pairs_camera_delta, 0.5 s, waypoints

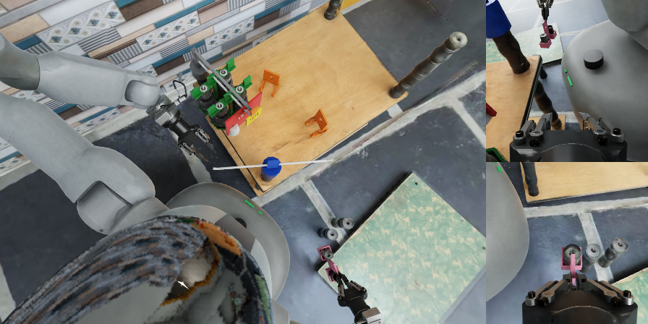R 324 380 913, -11 -33 94, 94 -34 -1, 6. L -110 -21 897, 58 60 54, -76 63 11, 39. Camera 1257, 0 -21 -98

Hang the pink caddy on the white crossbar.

R: position x=-20 y=-181 z=-59 rotation rx=+4.2 ry=-2.1 rz=+12.8 grip=-6 | L: position x=+0 y=+0 z=+0 rotation rx=+0.0 ry=-0.1 rz=+0.0 grip=+1
